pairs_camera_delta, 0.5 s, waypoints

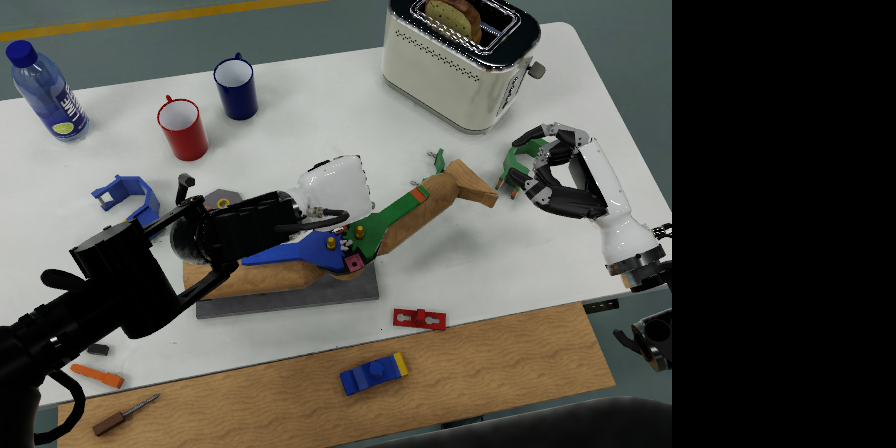R 197 -72 625, -90 -30 -32, 26 -95 18, 25, tips -58 125 175, -65 175 194, -64 126 142, -82 132 131, -102 138 120. L -1 -18 794, -5 22 97, 93 -35 12, 11, tips 20 129 182, 22 178 192, 28 136 142, 50 141 136, 71 145 129. Camera 867, 0 -46 -89

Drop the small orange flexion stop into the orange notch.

R: position x=+47 y=-22 z=-16 rotation rx=+2.2 ry=+2.5 rz=+6.2 grip=+5 thumb thumb_x=+0 thumb_y=+0 thumb_z=+0 index index_x=+0 index_y=-1 index_z=+0 | L: position x=+1 y=+2 z=+2 rotation rx=-0.4 ry=+0.1 rz=-0.2 grip=-11 thumb thumb_x=+0 thumb_y=+0 thumb_z=+0 middle middle_x=+0 middle_y=+0 middle_z=+0 ring ring_x=+0 ring_y=+0 ring_z=+0
